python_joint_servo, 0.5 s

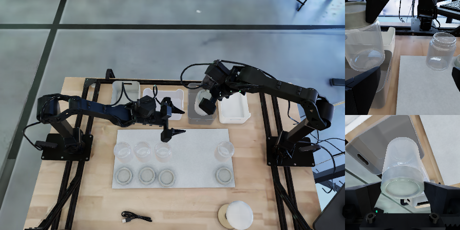R joints -24 91 83 -53 1 2, 173 -108 205, 23 43 -88, -89 46 0, 72. L joints 13 94 48 27 9 3, 76 -15 171, 5 -94 -34, -100 -5 0, 79. Camera -301 17 1019, 43 1 -90, 3 -100 0
right.servo_j([-0.423, 1.587, 1.453, -0.928, 0.018, 0.027])
right.gripper.move(0.072)
left.servo_j([0.230, 1.645, 0.842, 0.468, 0.151, 0.053])
left.gripper.move(0.079)

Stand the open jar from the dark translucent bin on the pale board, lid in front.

right.servo_j([0.022, 1.626, 1.466, -1.118, 0.435, 0.936])
right.gripper.move(0.058)
left.servo_j([0.334, 1.841, 0.981, 0.478, 0.503, 0.207])
left.gripper.move(0.080)
